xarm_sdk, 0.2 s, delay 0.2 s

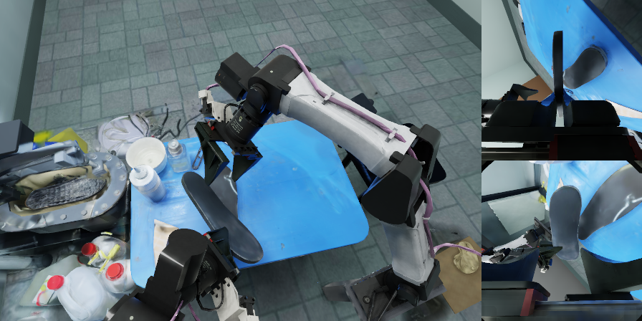R 342 3 365, -14 68 -72, 18 -69 -70, 86. L 234 40 306, 26 -68 -69, -19 66 -73, 8. Camera 115 47 860, 44 -17 -88, -36 -93 0
right.set_servo_cartesian([341.8, 3.0, 364.7, -135.7, -1.4, 12.7])
right.set_gripper_position(842)
left.set_servo_cartesian([234.2, 39.5, 306.1, -133.5, 2.4, -161.5])
left.set_gripper_position(78)

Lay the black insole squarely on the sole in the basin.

right.set_servo_cartesian([348.4, -10.4, 368.3, -136.9, -2.7, 13.4])
right.set_gripper_position(850)
left.set_servo_cartesian([253.0, 51.6, 359.4, -131.3, 4.4, -157.3])
left.set_gripper_position(0)
